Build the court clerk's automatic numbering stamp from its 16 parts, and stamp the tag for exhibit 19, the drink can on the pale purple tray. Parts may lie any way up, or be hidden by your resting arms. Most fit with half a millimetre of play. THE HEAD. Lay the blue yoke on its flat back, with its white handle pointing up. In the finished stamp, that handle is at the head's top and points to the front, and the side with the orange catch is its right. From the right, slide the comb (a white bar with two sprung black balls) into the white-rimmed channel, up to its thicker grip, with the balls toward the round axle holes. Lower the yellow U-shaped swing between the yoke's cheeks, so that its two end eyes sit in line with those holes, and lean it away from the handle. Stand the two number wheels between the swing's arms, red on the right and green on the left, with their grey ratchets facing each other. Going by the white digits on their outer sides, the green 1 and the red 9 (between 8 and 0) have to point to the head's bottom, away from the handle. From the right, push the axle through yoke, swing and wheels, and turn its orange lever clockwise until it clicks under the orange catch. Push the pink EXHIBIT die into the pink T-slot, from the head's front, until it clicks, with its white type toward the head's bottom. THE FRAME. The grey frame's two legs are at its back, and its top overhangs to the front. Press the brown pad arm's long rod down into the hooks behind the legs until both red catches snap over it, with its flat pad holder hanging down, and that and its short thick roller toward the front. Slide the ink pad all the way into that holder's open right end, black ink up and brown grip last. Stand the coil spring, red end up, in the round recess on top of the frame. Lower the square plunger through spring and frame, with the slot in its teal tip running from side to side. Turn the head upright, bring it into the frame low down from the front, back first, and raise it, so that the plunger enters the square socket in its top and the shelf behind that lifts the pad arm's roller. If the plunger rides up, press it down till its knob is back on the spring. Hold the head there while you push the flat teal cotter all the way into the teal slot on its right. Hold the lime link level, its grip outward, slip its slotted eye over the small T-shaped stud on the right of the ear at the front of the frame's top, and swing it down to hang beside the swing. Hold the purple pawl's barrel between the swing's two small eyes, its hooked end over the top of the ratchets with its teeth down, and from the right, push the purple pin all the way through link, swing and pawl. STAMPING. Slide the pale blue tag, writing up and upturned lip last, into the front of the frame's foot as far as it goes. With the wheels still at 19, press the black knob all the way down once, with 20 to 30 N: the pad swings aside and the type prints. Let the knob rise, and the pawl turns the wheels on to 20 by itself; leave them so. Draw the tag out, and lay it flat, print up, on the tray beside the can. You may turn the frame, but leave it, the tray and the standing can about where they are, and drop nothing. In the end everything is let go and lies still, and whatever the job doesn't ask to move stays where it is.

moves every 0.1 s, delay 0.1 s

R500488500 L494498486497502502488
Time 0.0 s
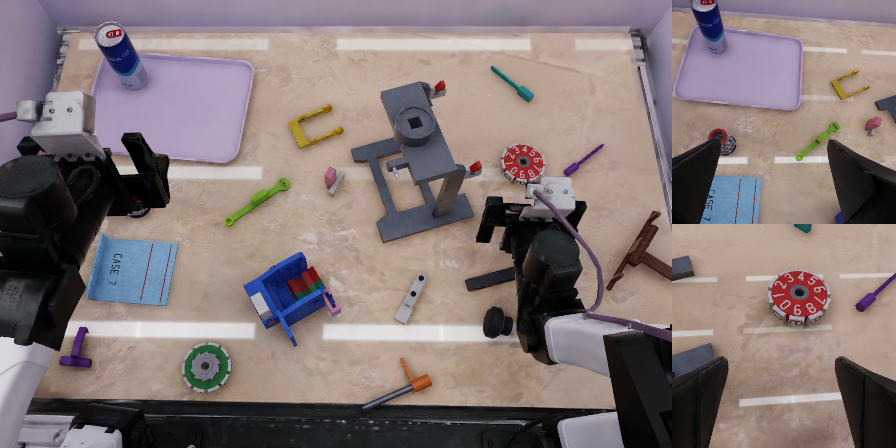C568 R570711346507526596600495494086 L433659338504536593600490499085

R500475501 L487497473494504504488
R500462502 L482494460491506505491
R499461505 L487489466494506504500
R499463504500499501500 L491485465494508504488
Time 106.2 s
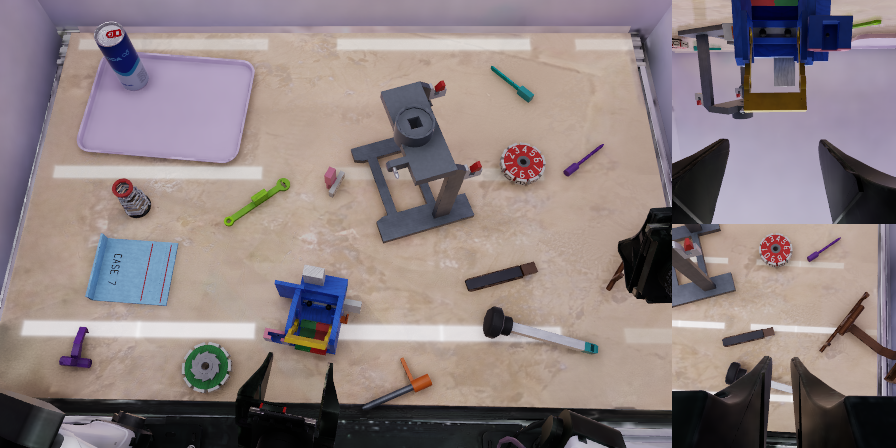C568 R584658310495557582600500506016 L488689277515559579401503517071

L480474508494488495500
L475484509492484495500
L474487510490479492500
L474488510489477488500
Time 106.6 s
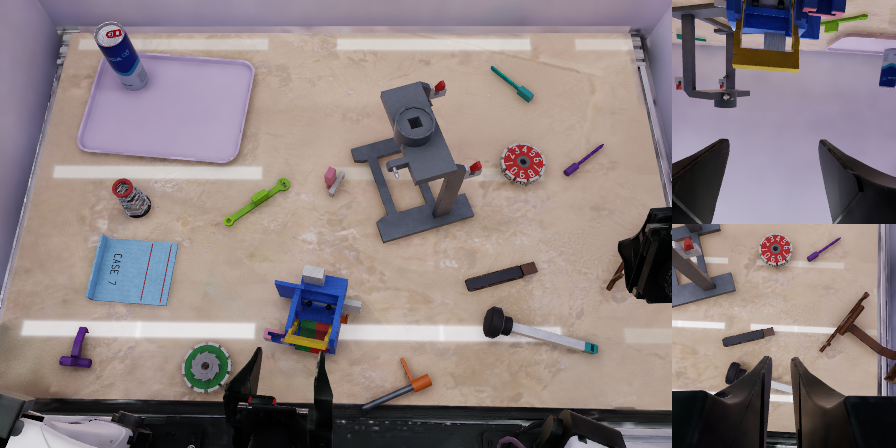C568 R584658310495557582600500506016 L484682279510563577401510504071

L473492509489476487500
L472494508489476486500
L474494508489476485500
L475493507490476483500
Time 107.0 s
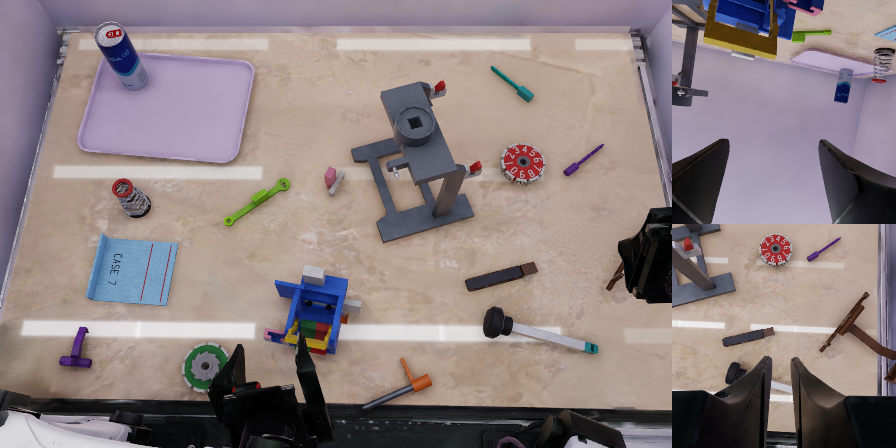C568 R584658310495557582600500506016 L478680281501570571404521480071

L476493507490475482500
L477494506490476482500
L478494506491476482500
L479494505491476482500
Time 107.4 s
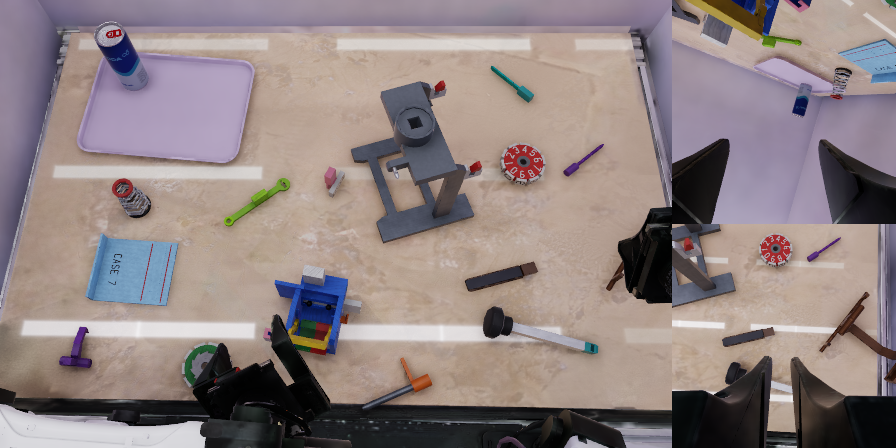C568 R584658310495557582600500506016 L472678284496576564416532457071

L480494505492476481500
L480494505492476481500
L480494505493476481500
L481493505494476481500
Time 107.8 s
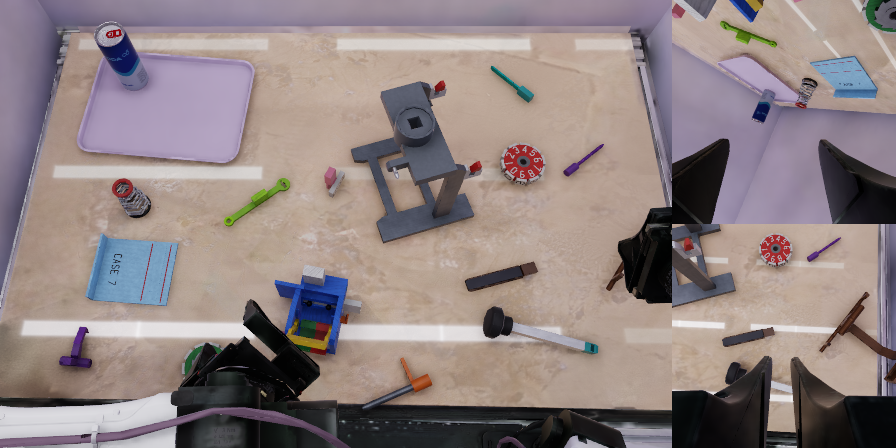C568 R584658310495557582600500506016 L467676286494582558434540437071

L486494505495480482500
L491495504496483483500
R485504499501495500500 L495497503497487485500
R471508497502489499500 L498497503498489485500
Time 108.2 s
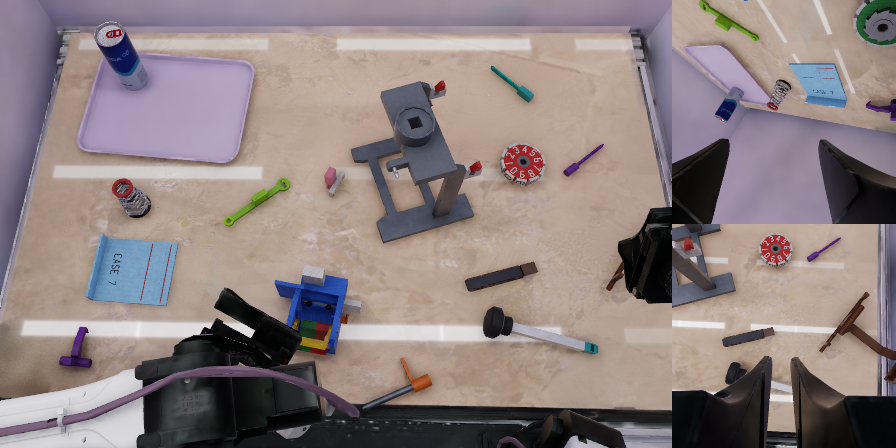C568 R584658310495557582600500506016 L463674288495584553452545424071

R461512496502486499500 L500497503499491486500
R459510494503486498504 L498495505499489485500
R461506495503487498500 L497494506499487483500
R464506497502488499500 L496493507499485482500
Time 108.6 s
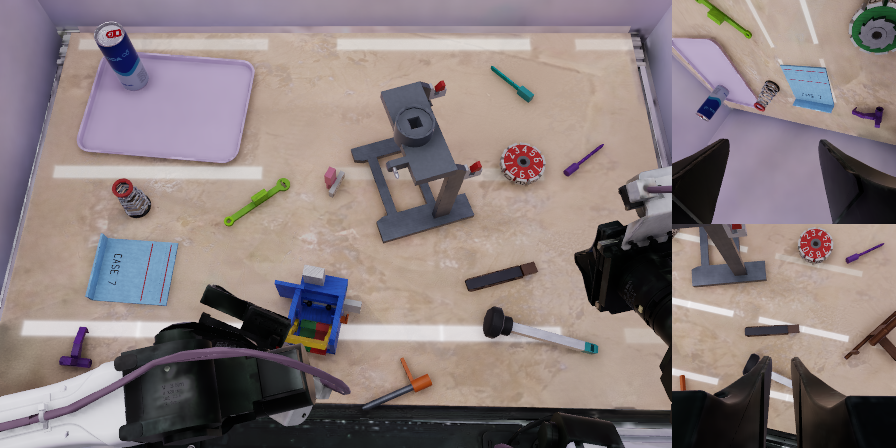C568 R569663307478558579596499528019 L460674289496586551463546419071

R466509499501489499500 L496493507499485482500
R466511499500490499500 L496493507499485481500
R464513499499489498500 L496493507499485482500
R466510499500490498506 L494492509500483480500
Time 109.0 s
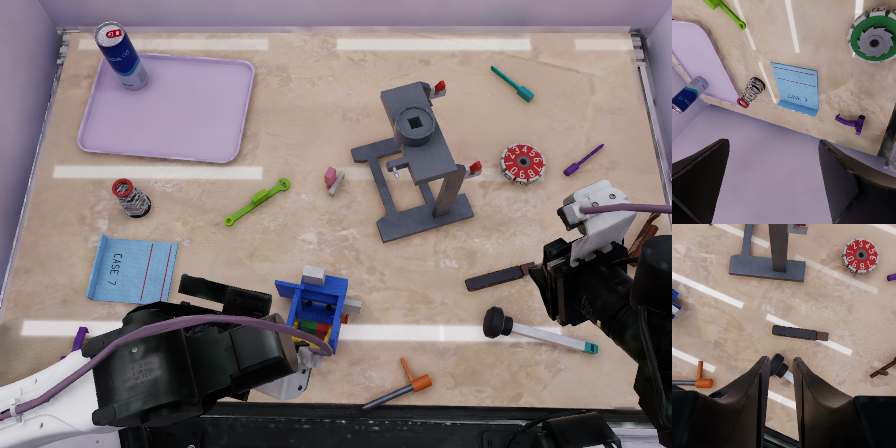C568 R556666304464559573589498546019 L457673291498587549481548414071

R469508500501491499506 L493490510501481478500
R471508501501492499505 L492489511501479476500
R471507500502491499500 L492488512502479475500
R470506499502491499500 L493487513503480475500
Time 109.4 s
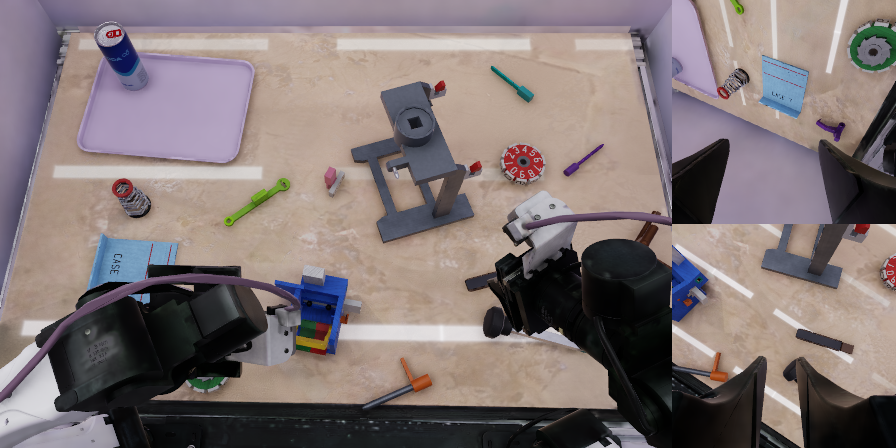C568 R545669302455560566581497559025 L451670294502588548507548413071

R470507499501490500500 L493488514504480475500
R469506498501490500500 L493488514504481476500
R469507498501490501500 L493488514505481476500
R466506496501488501506 L492491514505481477500
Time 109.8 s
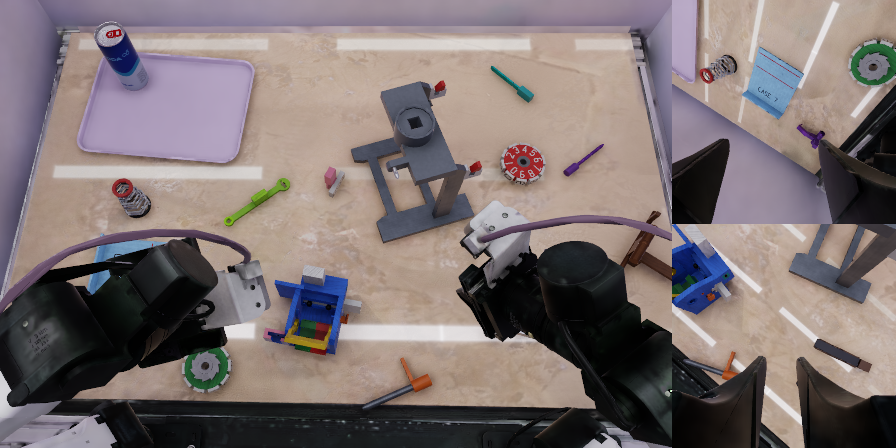C568 R535672300447562558572496570025 L445668296505586550534545418071

R465506495502487501506 L492493514505481477500
R464506494502485501500 L491494515506481477500
R463506492502483501500 L491494516507481477500
R459500493503482502500 L494495516507484479500
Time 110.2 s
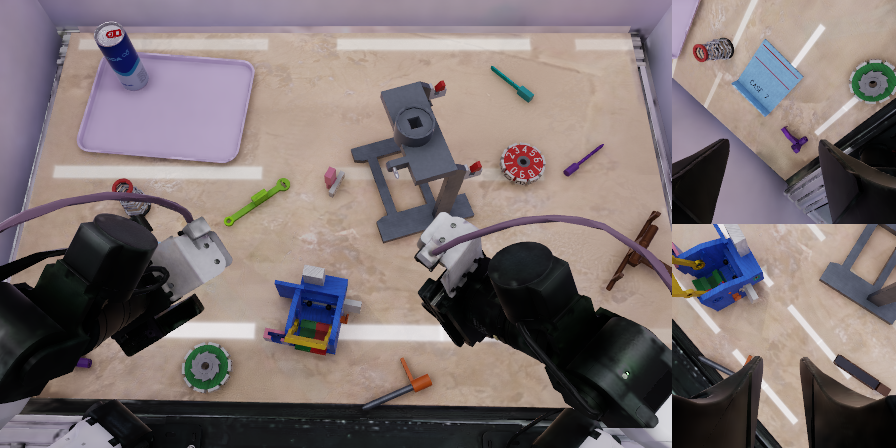C568 R525675298440564549561497579030 L438666299508584554559539430071

R453496493504481503500 L496496516507486481500
R451492494505481504500 L498496515507489483500
R449491493505480504506 L498496516508489483500
R448489494506480505506 L496494516509489483500
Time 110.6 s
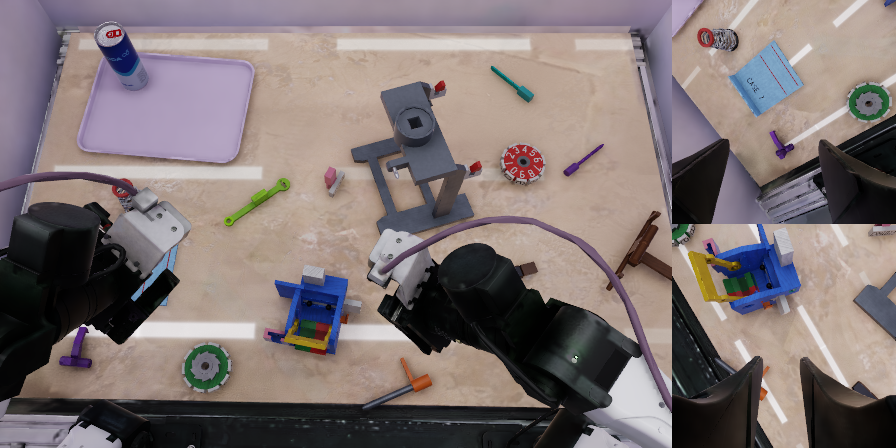C568 R513679294434566536545497589032 L433665301510580558575532442071

R450490494505480505500 L496494516509489484500
R450493493505480504500 L495493517510489484500
R450494492504479504500 L495493518511489485500
R451493491504480505500 L494493518511490485500
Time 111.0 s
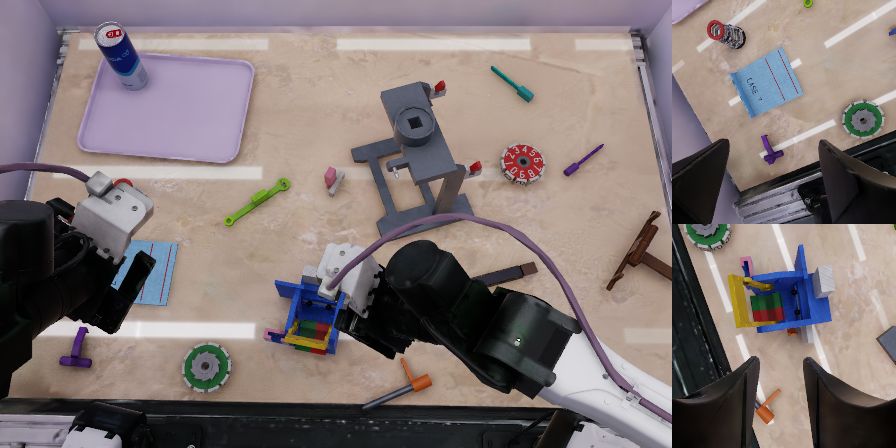C568 R500682292429567523528497596036 L429663303510576564586525456071

R450495490503479504506 L494491519512490485500
R450496489503478504506 L492490519512490485500
R453495489503479504500 L493491519512491487500
R459497488502481503500 L491489520513490486500
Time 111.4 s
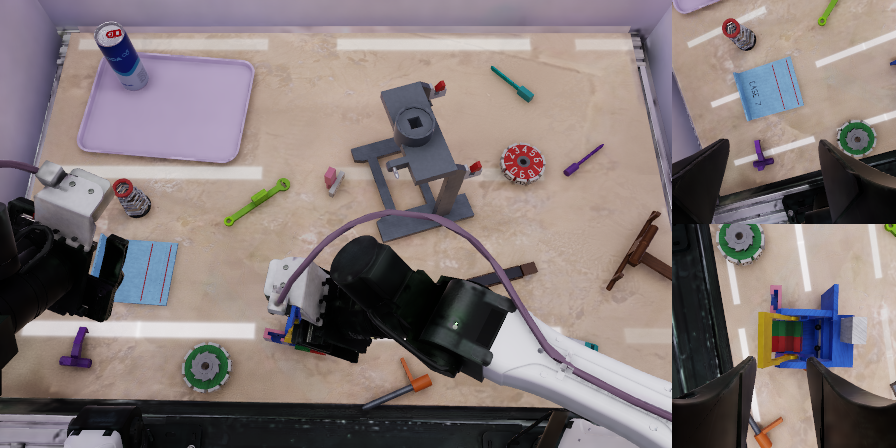C568 R486685289427568509510498599041 L424662305509572569594516471071

R466498487501482502500 L489486521515488485500
R468498487501483501500 L483485520515486485500
R470501486500483500500 L481486519515485485500
R465503485500481499505 L488489517513491490500
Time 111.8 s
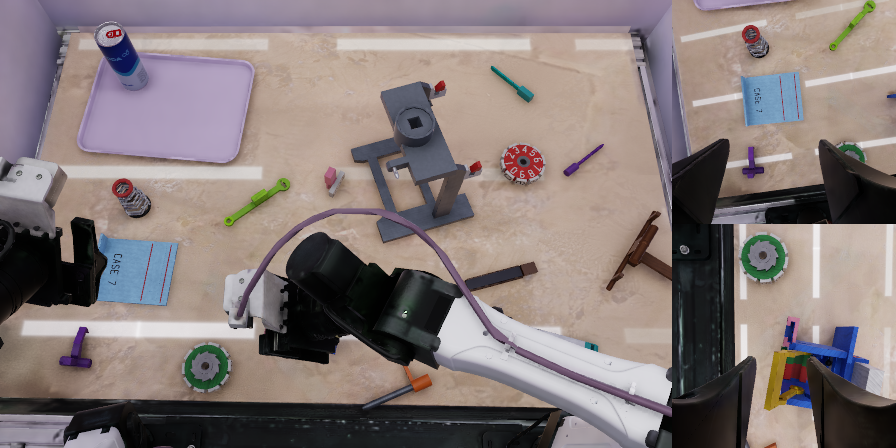C568 R477687287427568498496499600041 L418659307504565576599506490071

R461505483499478499505 L497492515511497493500
R460504484499478500500 L503493513509502497500
R460507484499478501508 L503494511508503498500
R461510484500479501508 L502495510507503499500
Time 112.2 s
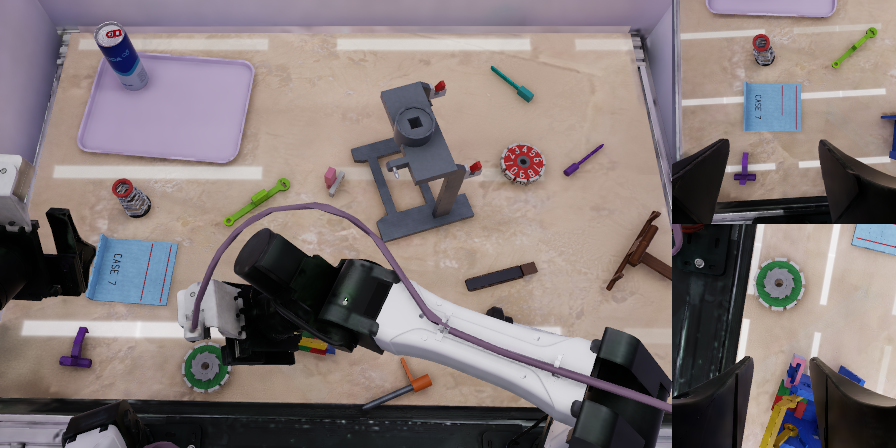C568 R464691285430570484478500598048 L417659309504563578600501495071

R459511484500479502505 L501495510507502500500
R468519487500483502516 L500495509506502500500
R479525490500488501516 L499494508506501501500
R487530494501492501512 L499495506504500501500
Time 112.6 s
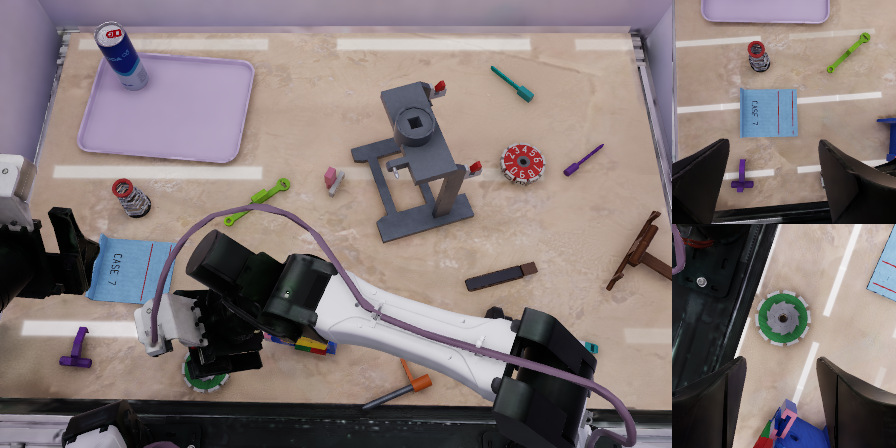C568 R454699282434570474464501593068 L417658310506559580600500493071

R485529498501494503500 L499497503
R488523497501495503500
R493525496500496502517
R496522496500497501517
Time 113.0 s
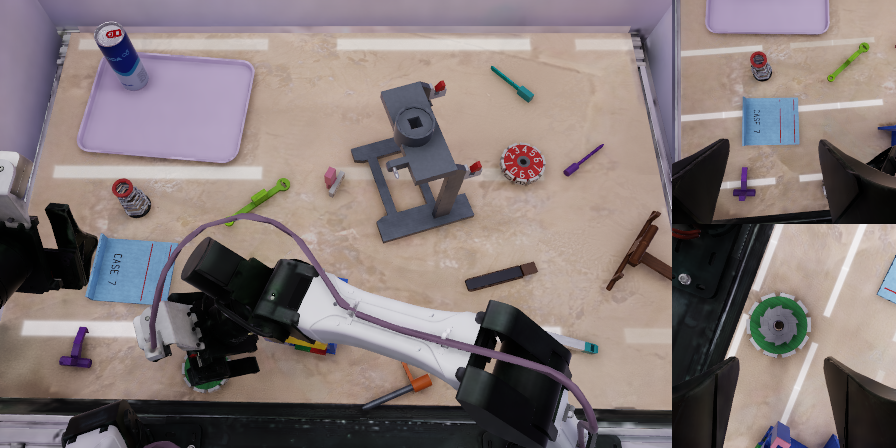C568 R452706283434571473462500593073 L417657311506557582600500493071

R497521496500498502512
R497520497
R498519497
R498516497 L499501499
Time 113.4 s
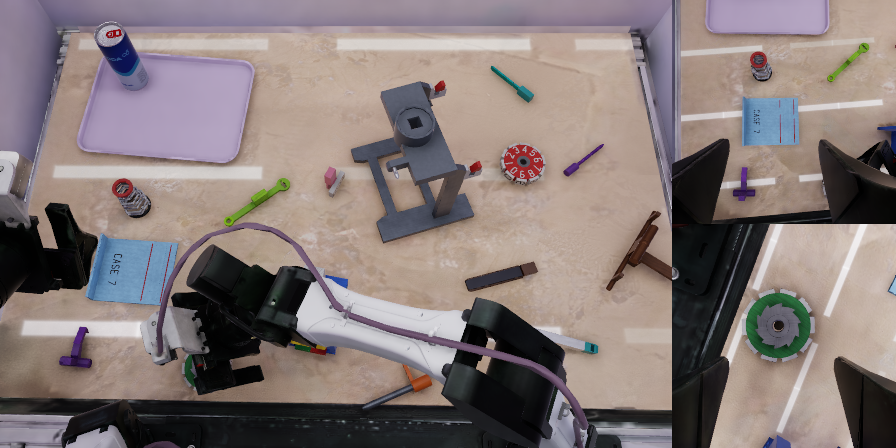C568 R452712283434570474462500593085 L417657311506557582600500493071

R498513498500498501500
R499513498
R499513498499499500500
R500514498
